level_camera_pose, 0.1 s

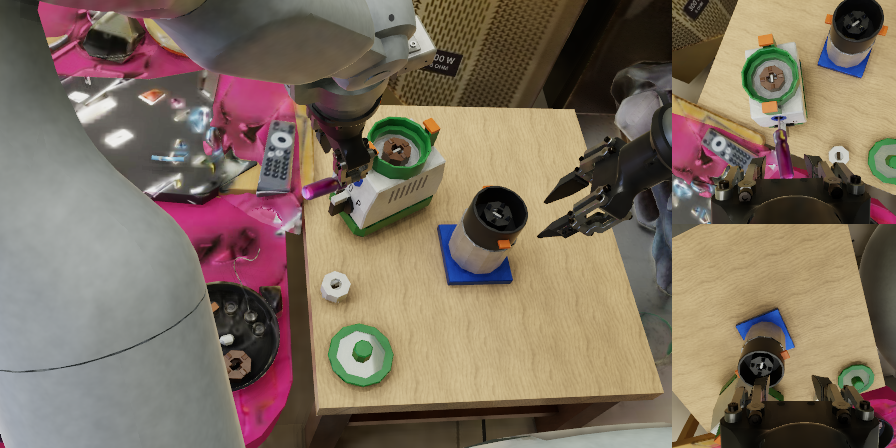R 336 673 438, -32 94 10, -29 0 -96, 47. L 94 684 492, 9 97 24, 45 17 -87, 43. Camera 869, 12 85 51, 99 -14 0
R584668359468594510471500404047 L524671373509597524545517413043

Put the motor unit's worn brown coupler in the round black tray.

L527668378516597518533512406044
